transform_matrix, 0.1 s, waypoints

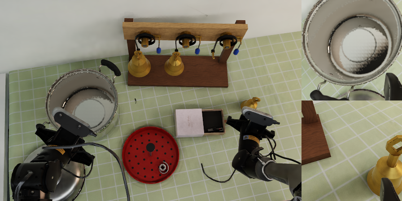R 325 -291 76, 75 -41 -51, -49 -87 -1, 25. L 295 234 256, 54 -18 -82, -60 -76 -24, 14. Camera 95 74 987, 33 -5 -94, -15 -99 0
right matrix: 0.442 -0.487 0.753 0.325 -0.259 -0.873 -0.412 -0.291 0.859 -0.013 -0.512 0.076; gripper: 0.025
left matrix: 0.583 -0.605 0.543 0.295 -0.626 -0.760 -0.175 0.234 0.518 -0.237 -0.822 0.256; gripper: 0.014

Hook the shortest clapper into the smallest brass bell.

right matrix: 0.439 -0.492 0.752 0.325 -0.248 -0.871 -0.425 -0.294 0.863 0.000 -0.504 0.080; gripper: 0.024
left matrix: 0.584 -0.604 0.542 0.295 -0.626 -0.761 -0.174 0.234 0.517 -0.237 -0.822 0.255; gripper: 0.013
